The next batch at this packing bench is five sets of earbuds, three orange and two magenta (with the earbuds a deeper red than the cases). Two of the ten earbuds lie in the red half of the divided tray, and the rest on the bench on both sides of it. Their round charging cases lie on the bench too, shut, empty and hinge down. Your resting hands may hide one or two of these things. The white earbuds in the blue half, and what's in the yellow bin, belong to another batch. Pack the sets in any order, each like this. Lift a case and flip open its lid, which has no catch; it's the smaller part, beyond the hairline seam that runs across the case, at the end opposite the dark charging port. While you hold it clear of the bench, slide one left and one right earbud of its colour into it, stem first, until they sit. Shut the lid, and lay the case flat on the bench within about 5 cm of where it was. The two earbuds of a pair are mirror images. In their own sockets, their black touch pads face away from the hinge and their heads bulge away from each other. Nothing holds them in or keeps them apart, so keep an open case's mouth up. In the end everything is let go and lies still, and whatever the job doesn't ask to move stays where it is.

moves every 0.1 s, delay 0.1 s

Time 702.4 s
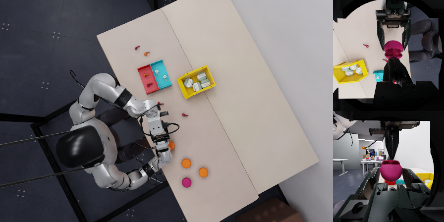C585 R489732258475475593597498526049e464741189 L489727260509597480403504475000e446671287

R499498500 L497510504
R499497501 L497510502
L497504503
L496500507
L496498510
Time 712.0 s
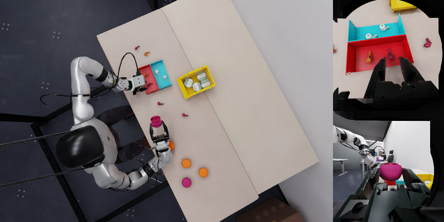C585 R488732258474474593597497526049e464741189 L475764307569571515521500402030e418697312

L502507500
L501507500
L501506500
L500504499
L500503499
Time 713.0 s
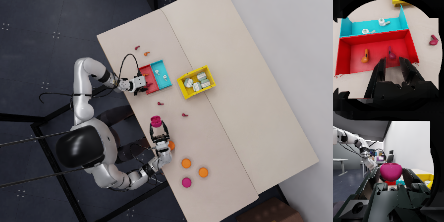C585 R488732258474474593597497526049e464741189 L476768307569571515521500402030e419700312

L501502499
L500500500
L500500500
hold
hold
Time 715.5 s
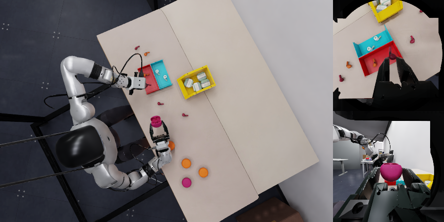C585 R488732258474474593597497526049e464741189 L476749302562578503489513401015e411689309

L505475470506520511500
L505475470506520510500
L507474473506519510500
L507473473506519510500
L508473474506519509500
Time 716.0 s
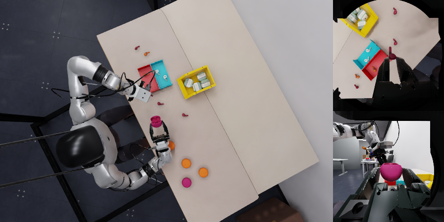C585 R488732258474474593597497526049e464741189 L479738288548587494455518412015e421682307

L508473474506518509500
L508475476506518508500
L509476479506519507500
L509479482506519507500
L510480483507519507500
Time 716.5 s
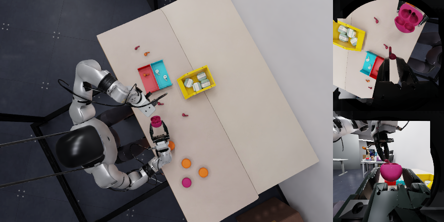C585 R488732258474474593597497526049e464741189 L481728276530595489428515432015e432674299

L510481483507518506500
L510481484506517505500
L509486486506516505500
L508491489506515505500
L507494494504509502500
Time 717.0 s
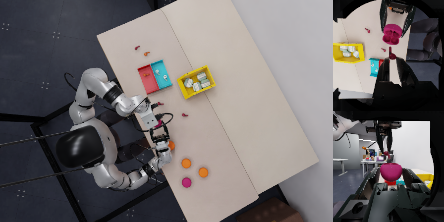C585 R488732258474474593597497526049e464741189 L483722267515598492410510457015e440669290

L506496495503508501500
L505499495503508502500
L505499495503507502500
L506500496502506501500
L506500496502506501500
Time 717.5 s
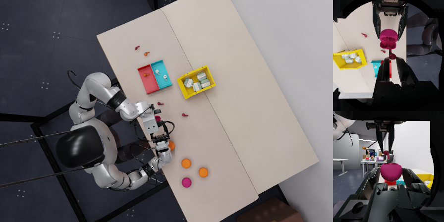C585 R488732258474474593597497526049e464741189 L484722264509599494405506470015e443668286

L505500497502505500500
L504501499502504500500
L504502499502504501500
L504502498502504501500
L504500499
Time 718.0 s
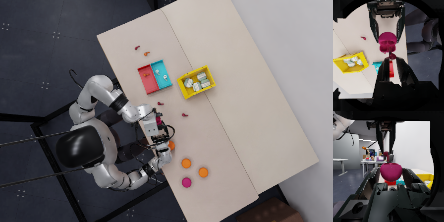C585 R488732258474474593597497526049e464741189 L484723262505600496403504478015e444668284

L503499501
L503499502
L503499502
L503499501
L503499501
L503499501
L502499501
L502499501
L502499501
L502499501
L502499501
L502499501
L502499501
hold
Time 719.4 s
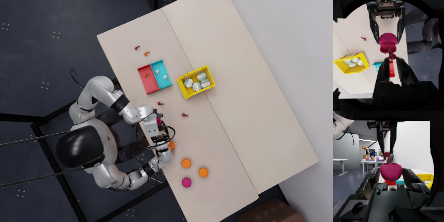C585 R488732258474474593597497526049e464741189 L485723262505600497402505479015e445668283

hold
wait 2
L500502499
L501504498
L501506496
L500506495
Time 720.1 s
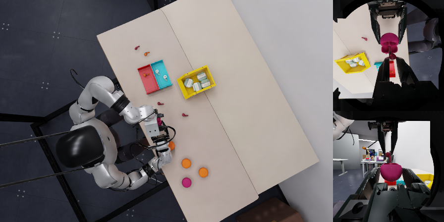C585 R488732258474474593597497526049e464741189 L486724262506600498402506479015e445669283

L500505494
L500504494
L500503494
L500501494
L500500494
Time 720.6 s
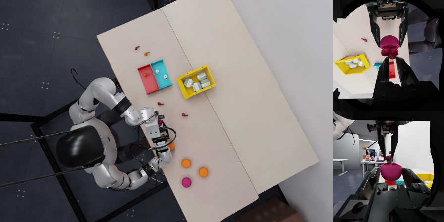C585 R488732258474474593597497526049e464741189 L486726261506600498402506479015e447669282

L500500494
L500500495
L500500496
L500500497
L499500497
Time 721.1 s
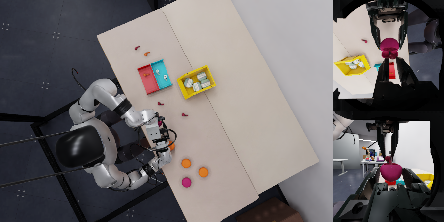C585 R488732258474474593597497526049e464741189 L487726260506600498402506479015e447670281

L499500497
L499500498
L499500498
L499500498
L499500498
L499500498
L499500498
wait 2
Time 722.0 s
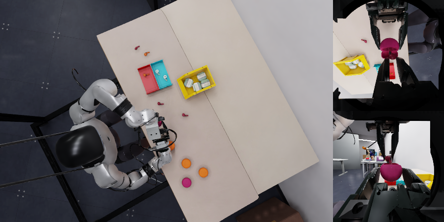C585 R488732258474474593597497526049e464741189 L487726259506600498402505479015e448670281

hold
L500501498
L500501497
L500502497
L500503497499501500500
L500504497
L500505497497502499500
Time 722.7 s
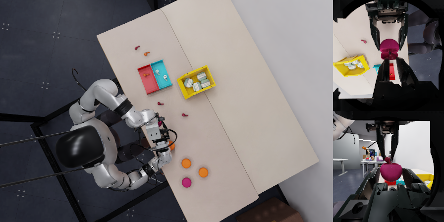C585 R488732258474474593597497526049e464741189 L487727259506600497403505478015e448670281

L500506497495502499500
L500506496495501499500
L500506496496501499500
L499504497497501499500
L499503498497501499500
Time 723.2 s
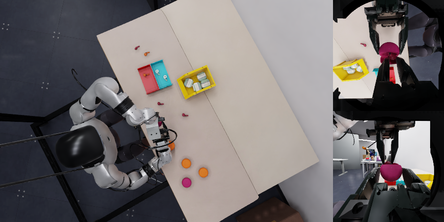C585 R489732258474474593597497526049e464741189 L487730258507599491402505479015e448672283

hold
hold
hold
hold
L499500500500500500514
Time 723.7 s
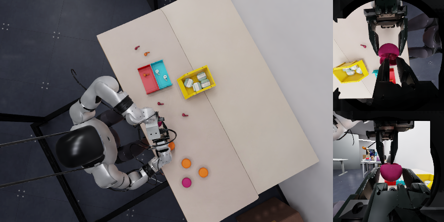C585 R489732258474474593597497526049e464741189 L487730257508599489402505479015e448672284

hold
hold
L500500501500500500492
L500500501500500500491
L500500501501500500494
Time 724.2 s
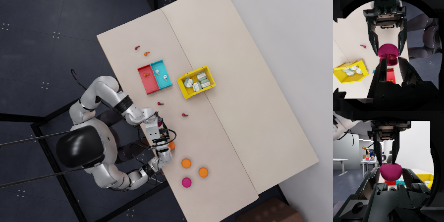C585 R489732258474474593597497526049e464741189 L487730257508599488402505479023e448672285

hold
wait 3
L499498502
L499495503
L499491507498497499500
L499489511496494497500
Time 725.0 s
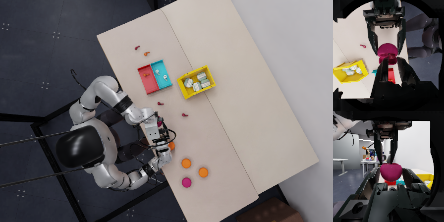C585 R488732258474474593597497526049e464741189 L486729257507599488402505479019e447672285

L498490513493489494500
L496492511491487493500
L495497510489485492500
L495502511488485492500
L494507513489485492521
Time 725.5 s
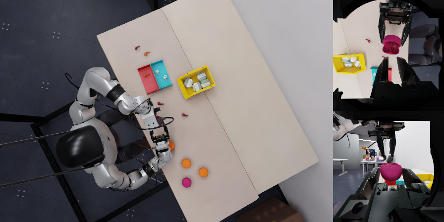C585 R488732258474474593597497526049e464741189 L486725264521595479409511459019e440672294

L494509514489485491521
L493511515490484491512
L494512515490484491500
L495513513491485491500
L497514512492485491500
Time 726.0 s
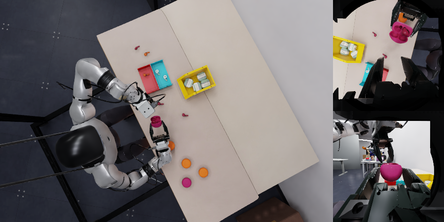C585 R488732258474474593597497526049e464741189 L483729273541587473426515435040e429679304

L498517510492484492500
L500520508493483492500
L502522504493482493500
L504522502493482493500
L505523502493482494500
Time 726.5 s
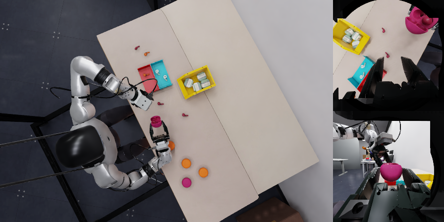C585 R488732258474474593597497526049e464741189 L483738278559578478448516416040e422686309

L506523502494482495500
L506523502495482496500
L505523501494481496500
L505522502494482497500
L505520502494483497500
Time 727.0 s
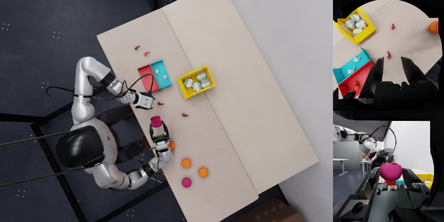C585 R488732258474474593597497526049e464741189 L486749280568573491475511404040e426693310

L505518502495484498500
L504516503496485499500
L502510501497490499500
L501509502497492499500
L500509501497493500500
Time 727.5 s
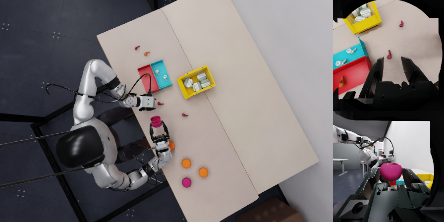C585 R488732258474474593597497526049e464741189 L488756281571571501496505400040e431700310

L500509499497494500500
L500508499498494500500e501514500
L500508499498494500500e500515500
L502504498498496499500
L504501498498497498500
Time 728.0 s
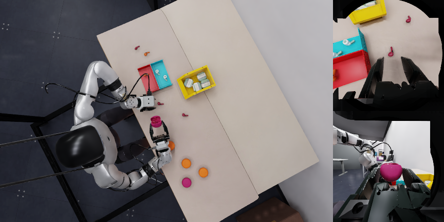C585 R488732258474474593597497526049e464741189 L487761282569572506506502400040e432705310

L502502498498496498500
L501502498498497499500
L501501498
L501500497
L500500496
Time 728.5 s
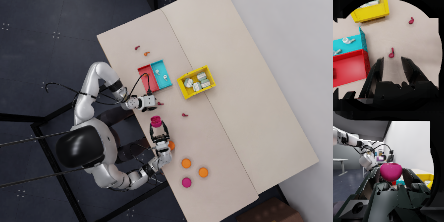C585 R488732258474474593597497526049e464741189 L488762283569571508511501401040e432706310

L500499496
L499499497
L499499497
L499499497
L499499497
L499499497
L500499497
L500499498
hold
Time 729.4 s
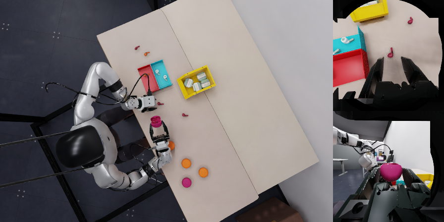C585 R488732258474474593597497526049e464741189 L488762282570571508511500401040e432707309

hold
L501501500500499500495
L502502501500498500495
L503504502500497500492
L504506503500496500495
L503505502500497500500
L503505502500497500500
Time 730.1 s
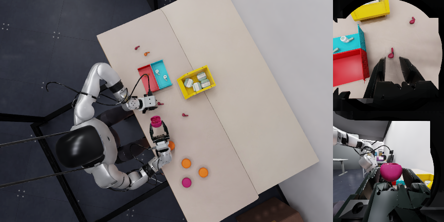C585 R488732258474474593597497526049e464741189 L489763283570571510514500401031e433708309

L503506503500497500500e498511499
L503505502e497511500
L504504502
L506503501501499498500
L503504500
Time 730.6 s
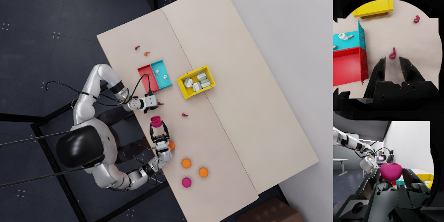C585 R488732258474474593597497526049e464741189 L490766284569571512517500402031e433712309

L503504500
L503504501
L502505500
L501504500
L500504499e496508500
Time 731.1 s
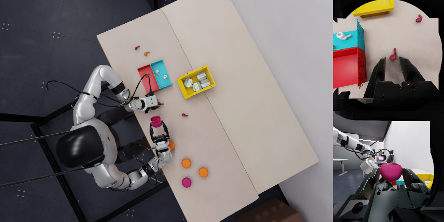C585 R488732258474474593597497526049e464741189 L491767284570571513519500402031e433714308

L500504499e495509500
L501501499
L503499500
hold
L501502500
